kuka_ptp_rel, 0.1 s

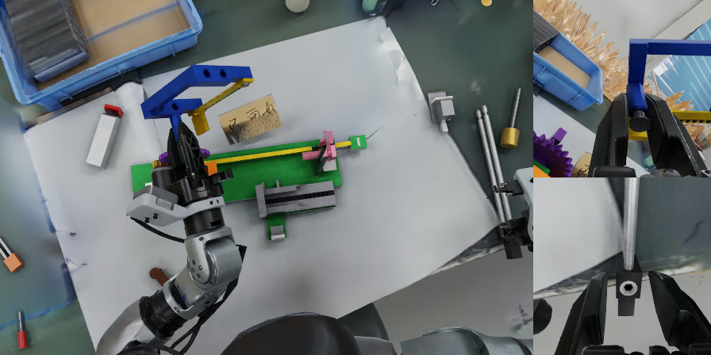R joints 22 -70 -34 -6 47 83 35, 90 -390 41, 6 -1 -100, -17 -99 0, 33. L joints -44 34 -51 -27 -58 -31 65, 347 61 217, 100 -2 7, -7 -68 73, 14. Camera 155 4 824, 17 -5 -98, -30 -95 0

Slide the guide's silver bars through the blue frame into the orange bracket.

R: PTP_REL {A1 0.28, A2 -0.11, A3 0.40, A4 0.38, A5 1.05, A6 -0.93, A7 -0.90}
R: GRIP(34.2)
L: GRIP(0.0)
